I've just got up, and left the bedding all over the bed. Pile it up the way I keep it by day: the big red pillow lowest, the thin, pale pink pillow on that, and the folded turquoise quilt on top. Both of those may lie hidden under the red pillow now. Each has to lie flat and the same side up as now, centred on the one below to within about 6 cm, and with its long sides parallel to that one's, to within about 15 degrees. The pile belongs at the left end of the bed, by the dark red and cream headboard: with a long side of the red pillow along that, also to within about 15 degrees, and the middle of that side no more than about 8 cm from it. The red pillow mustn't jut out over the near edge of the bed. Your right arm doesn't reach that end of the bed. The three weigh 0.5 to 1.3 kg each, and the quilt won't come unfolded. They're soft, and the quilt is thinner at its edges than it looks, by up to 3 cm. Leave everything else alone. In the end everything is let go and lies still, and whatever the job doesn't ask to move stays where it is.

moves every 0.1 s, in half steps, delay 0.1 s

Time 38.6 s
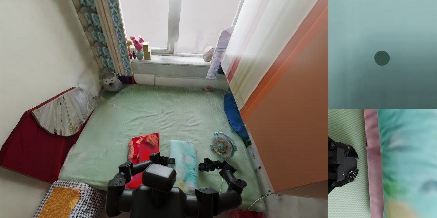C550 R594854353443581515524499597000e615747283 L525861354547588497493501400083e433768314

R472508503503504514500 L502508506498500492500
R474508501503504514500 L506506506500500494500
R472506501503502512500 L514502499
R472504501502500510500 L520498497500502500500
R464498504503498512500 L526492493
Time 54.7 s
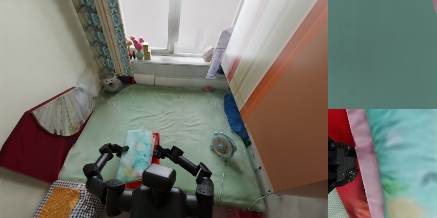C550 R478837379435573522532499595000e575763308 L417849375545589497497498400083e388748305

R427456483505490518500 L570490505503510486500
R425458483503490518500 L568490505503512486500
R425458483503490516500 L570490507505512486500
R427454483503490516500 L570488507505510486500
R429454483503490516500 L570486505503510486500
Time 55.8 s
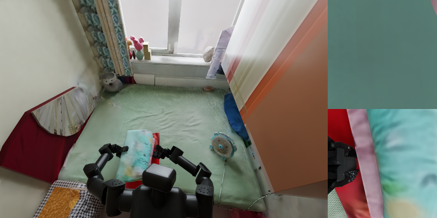C550 R478837379435572522532499595000e575763308 L417850376546589497497498400083e389748305

R429454483503490516500 L572486503501510486500
R429454483505492516500 L572486503503510486500
R429454483505492516500 L570486503503510486500
R429454481503490516500 L570486503503510486500
R500500500500500500500 L572486501501510486500
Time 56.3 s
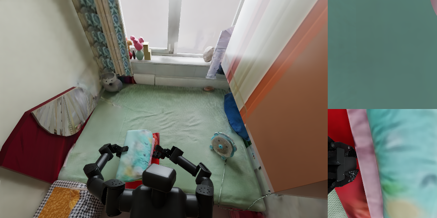C550 R478837379435572523532499595000e575763308 L416850376546589497497498400083e389748305

L572486501501510486500
R494496498 L572486501503512486500
R492494496 L568486501503510488500
R492492494 L566488501501510488500
R490492492 L562488499501510488500
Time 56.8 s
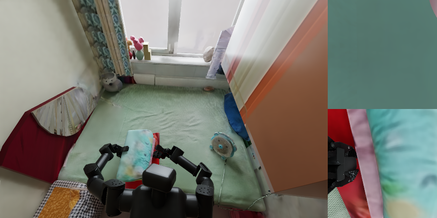C550 R479837380435573523532499595000e576763308 L418849376546589498497499400083e389748305

R486492493 L558488499501510488500
R486492491 L556488499501510488500
R486490491 L556488499501510488500
R486490491 L554488499502508490500
R486490491 L552488500502508490500
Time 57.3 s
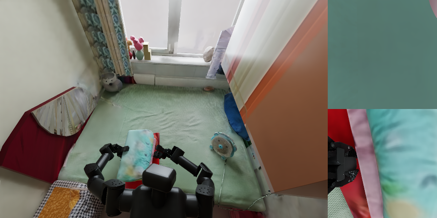C550 R481837379436573523533498595000e577763307 L419849376547588497496499400083e389749306

R486490491 L550490500502508490500
R486488491 L548490500502508490500
R486488491 L546490500502508490500
R484490493 L544490500502508492500
R480490493 L542490500502506492500
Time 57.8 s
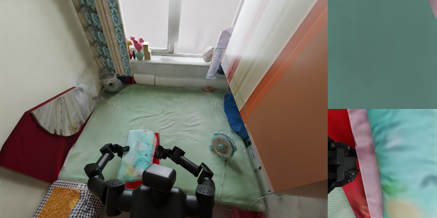C550 R482837379436573523533498594000e578763307 L421849376548588497495499400083e390749306

R480490495 L542490502502506492500
R480488495 L542490500502506492500
R480488495 L542490500502506492500
R484488495 L536490502502506492500
R486488495 L532490503502508492500
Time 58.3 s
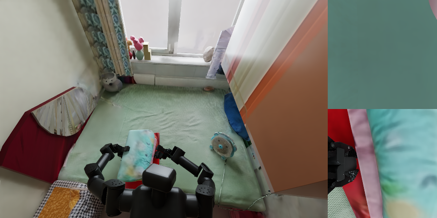C550 R482837379436573523533498594000e578763307 L421849376548588497495499400083e390749306

R494488494 L518488505502506492500
R502488496 L506488510502506494500
R502490498 L493476514502504500500
R502492498 L483466521504500506500
R500494496 L481448523505500514500
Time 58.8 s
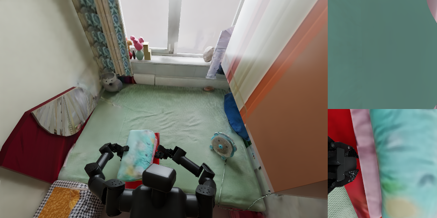C550 R484836379435572523532499595000e580762306 L420847377549587495492499400083e390748307

R498496496 L477440517503498522500
R496498496 L491440512503500520500
R496500498 L506448508503500516500
R496500498 L520466503500500510500
R496500498 L526478501
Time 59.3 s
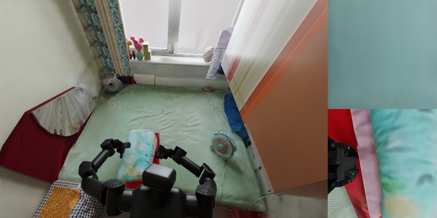C550 R484836378435572523532499595000e581762306 L418835380535594498494499400083e383740304

L534486498
L538490498
R498498498 L536492500502502496500
L536492500
R502498498 L526492499e506512498
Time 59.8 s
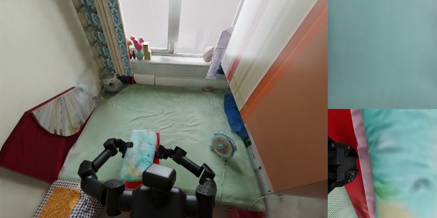C550 R484836378434572523532499595000e581762306 L423832379534594498495500400082e382740304

R506498498 L516494499e504510498
R516496495 L494492500
R526494495 L480488501
R522498497 L482490503
R522498497 L480490503500500504500
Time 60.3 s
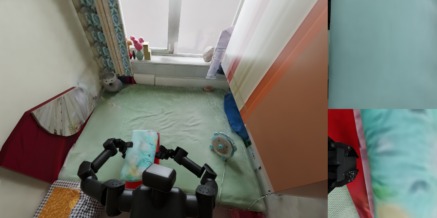C550 R486835377434572523531499595000e583762305 L423831379535593498493500400082e382740303

R524496495 L480486503500500506500
R530496497 L478484505500498506500
R522496497 L482488503
R518498497 L486490503500500504500
R518500499 L488490505
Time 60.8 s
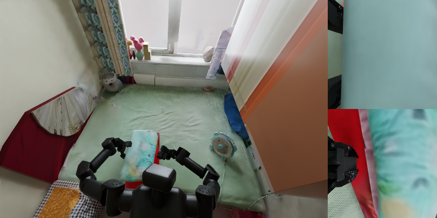C550 R490833376434571523531499595000e587761303 L419828379532595497494499400082e381738302

R518500499 L492490504502500504500
R518500499 L490492502
R518500497 L490492502500498504500
R516500499 L490494502
R510502500 L494494502
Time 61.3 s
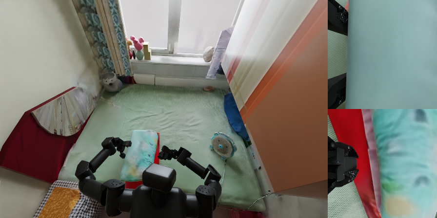C550 R493832375434571523531499595000e589760302 L418827380530595498494499400082e380737302

R508502502 L494496502
R508504502 L496498502
R508502502 L496498502
R508502502 L496498502
R504502502 L496498502
hold
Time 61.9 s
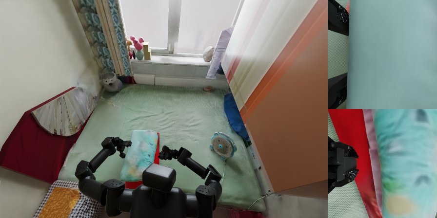C550 R493832375434572523531499595000e590760302 L417826380530595498494499400082e380737302

hold
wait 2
R508498498 L498488498500500502500
R516496497 L496474498
R530492493 L494450500502500506500
R536488490 L492432502502498508500
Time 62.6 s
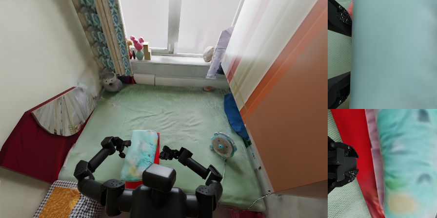C550 R496832375434572523532499595000e592759301 L416823379528596497495499400082e379735302

R526488493 L494442506
R526486491 L502442506502500504500
R531484487 L508434500
R544486490 L510422504504500504500
R524488493 L504450504
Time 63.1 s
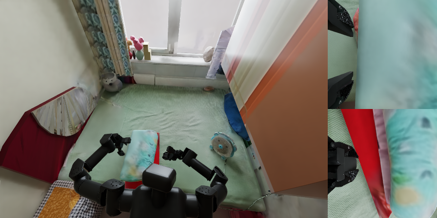C550 R505829373435572523532499595000e599756297 L416808379523597498496499400082e376729301

R524488491 L520456501
R531486487 L534448494500498502500
R544486490 L540436498502500504500
R542484490 L552448500502500504500e513512521
R539484488500502502500 L566460497502500506500e521520529
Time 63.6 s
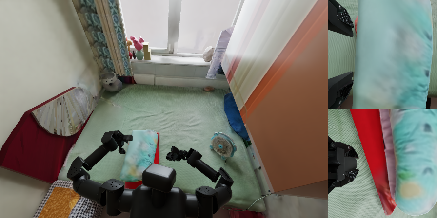C550 R514827371435572523532499595000e605753293 L421795378520598499497499400082e376727302

R541486488e525490469 L574468495502500504500
R539486486500504500500e523490469 L574480493502500504500
R537486488500506500500 L576490490500500506500
R539486488500506500500 L580494488500502506500
R526492491 L556494493e522492537
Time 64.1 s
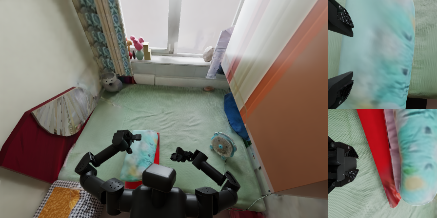C550 R525823368435572525535499593000e612749287 L438789376514599500499500400082e382731310

R526492491500504502500 L554498492e522486535
R530488489500504502500 L562498489500500504500
R542488490500506500500 L579498486
R526490493 L558498489
R526492491500504502500 L554498490500500500500
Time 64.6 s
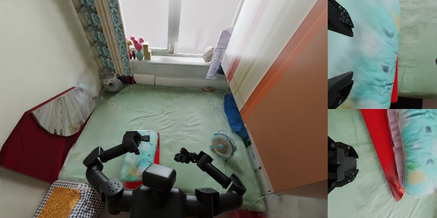C550 R533821366436572528540499592000e617744282 L453789374512599500499500400082e390731320

R532490489500506502500 L563500487e540482544
R541490488500506500500 L581500484500502502500e550478552
R526492491 L552496490
R526490493502504500500 L554502490
R532488491500506502500 L564506489
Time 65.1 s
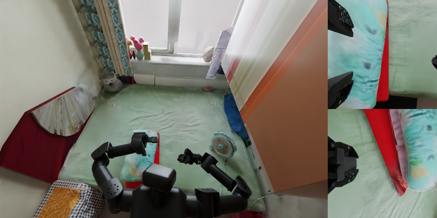C550 R541819364437571531543499590000e621739277 L467789371511599500500500400082e400729329

R541488488500506500500 L579508486500502502500
R526494491 L550504492e545488530
R526492491500504500500 L548514494e543500522
R532488489500506502500 L556520495500498502500
R546488490500506500500 L574530489
